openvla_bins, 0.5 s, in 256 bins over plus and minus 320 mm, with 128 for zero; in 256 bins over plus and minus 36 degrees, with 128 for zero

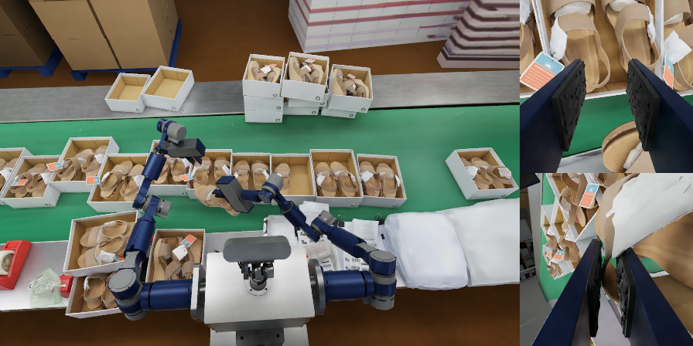R -184 86 1191, -67 1 74, 47 78 41, 9. L -292 -54 1293, 19 39 90, 98 -2 -20, 28. Camera 1300, 1 -56 -83

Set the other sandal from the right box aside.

128 135 137 122 129 132 0 128 128 128 128 128 128 81
